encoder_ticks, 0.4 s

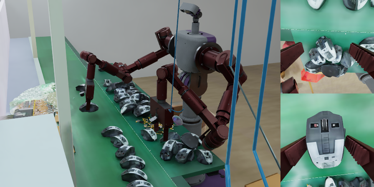R joints 157 -88 -114 -61 22 116 31, 614 -178 79, 14 -3 -99, -15 -99 1, 69. L joints 39 56 -55 -114 -69 128 -59, 382 408 130, -1 -1 -100, 3 -100 1, 92. Camera 947 1676 836, -32 -88 -34, -94 34 0
3839,1041,748,1355,2304,3371,2397,69,2491,2684,1419,748,1265,3503,1377,92

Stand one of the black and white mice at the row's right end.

3818,1168,801,1346,2333,3355,2212,66,2485,2686,1419,751,1261,3507,1375,92
